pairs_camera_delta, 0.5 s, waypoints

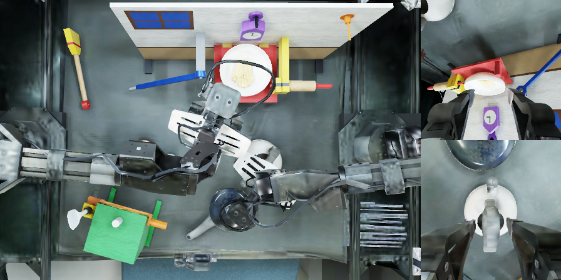R 122 80 750, -2 1 100, -78 -63 -1, 40. L 20 -63 642, 25 -56 79, -92 -38 3, 52. Camera 868, 2 -2 -100

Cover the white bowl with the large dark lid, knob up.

R: position x=+32 y=-12 z=-88 rotation rx=-4.0 ry=-9.1 rz=+13.7 grip=+1 | L: position x=-40 y=+179 z=+54 rotation rx=+1.0 ry=-0.6 rz=+19.8 grip=-1
